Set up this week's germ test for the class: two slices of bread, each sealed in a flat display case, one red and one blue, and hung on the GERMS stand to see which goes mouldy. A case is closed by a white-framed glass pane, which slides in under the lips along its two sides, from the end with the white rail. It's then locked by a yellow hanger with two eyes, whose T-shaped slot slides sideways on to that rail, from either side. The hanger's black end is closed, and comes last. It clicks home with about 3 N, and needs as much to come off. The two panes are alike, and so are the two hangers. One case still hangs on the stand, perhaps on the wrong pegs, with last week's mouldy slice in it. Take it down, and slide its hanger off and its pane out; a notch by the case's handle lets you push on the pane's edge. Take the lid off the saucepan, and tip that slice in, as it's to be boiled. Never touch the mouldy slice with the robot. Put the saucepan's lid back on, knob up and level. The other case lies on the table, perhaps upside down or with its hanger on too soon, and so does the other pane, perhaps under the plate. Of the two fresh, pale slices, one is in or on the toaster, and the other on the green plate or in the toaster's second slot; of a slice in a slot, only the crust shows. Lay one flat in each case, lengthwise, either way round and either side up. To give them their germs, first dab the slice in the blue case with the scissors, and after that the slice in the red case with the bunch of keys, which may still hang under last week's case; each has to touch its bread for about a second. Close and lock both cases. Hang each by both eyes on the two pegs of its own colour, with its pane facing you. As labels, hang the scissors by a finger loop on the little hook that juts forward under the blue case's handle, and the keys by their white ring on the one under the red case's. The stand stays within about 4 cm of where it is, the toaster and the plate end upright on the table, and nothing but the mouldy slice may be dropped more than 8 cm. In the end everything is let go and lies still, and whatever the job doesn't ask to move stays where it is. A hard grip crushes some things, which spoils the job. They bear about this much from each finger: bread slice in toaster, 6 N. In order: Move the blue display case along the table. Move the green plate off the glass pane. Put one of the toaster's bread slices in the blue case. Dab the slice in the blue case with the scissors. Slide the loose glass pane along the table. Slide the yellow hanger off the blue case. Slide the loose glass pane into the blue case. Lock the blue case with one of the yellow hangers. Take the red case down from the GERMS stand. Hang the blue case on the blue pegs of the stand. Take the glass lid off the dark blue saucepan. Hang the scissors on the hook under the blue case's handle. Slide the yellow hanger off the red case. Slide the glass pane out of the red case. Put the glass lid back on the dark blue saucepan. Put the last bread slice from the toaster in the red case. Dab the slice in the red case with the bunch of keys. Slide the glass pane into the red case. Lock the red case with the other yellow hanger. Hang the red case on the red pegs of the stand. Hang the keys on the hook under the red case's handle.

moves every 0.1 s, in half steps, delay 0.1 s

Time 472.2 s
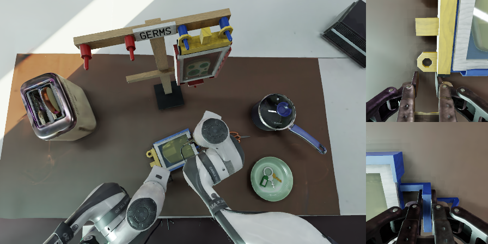C582 R526688259499600499593501537012e576566166 L478688211500600500592500539030e408554144

R496502498 L495500524
R496502498 L495502528
R496502498 L493502529
R496502498 L493504531
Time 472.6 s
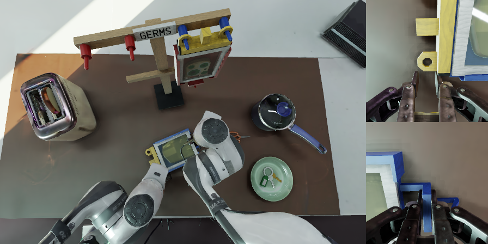C582 R526688259499600499593501537012e576566166 L477687213500600500592500538030e408554144

R496502498 L495506524
R496502498 L500508522
R496502498 L500508520
R496502498 L500508520
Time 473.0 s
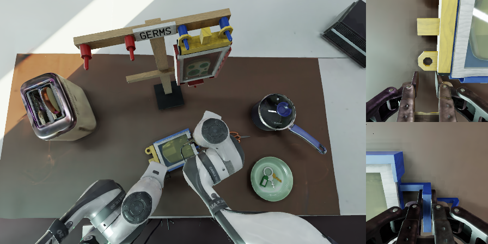C582 R526688259499600499593501537012e576566166 L476687214500600500592500538030e407554144

R496502498 L508506505
R496502498 L513504489
R496502498 L515466488
R496502498 L519428488
R496502498 L499392492
R496502498 L474366495
R496502498 L444384498
